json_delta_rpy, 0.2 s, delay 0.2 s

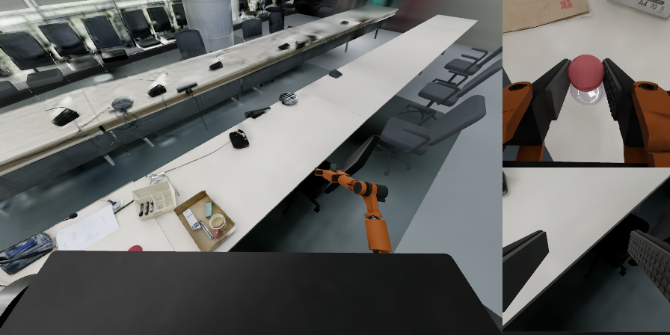R 625 -396 298, 76 1 -65, -2 -100 -3, 73. L -148 875 283, -10 56 -82, 98 18 1, 30. Base. Camera 58 -1 1043, 61 0 -79, 1 -100 0

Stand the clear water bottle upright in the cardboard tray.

{"left": {"position": {"x": 0.6, "y": 1.0, "z": 5.3}, "rotation": {"roll": 0.3, "pitch": -0.1, "yaw": 0.0}, "grip": 0.27}}
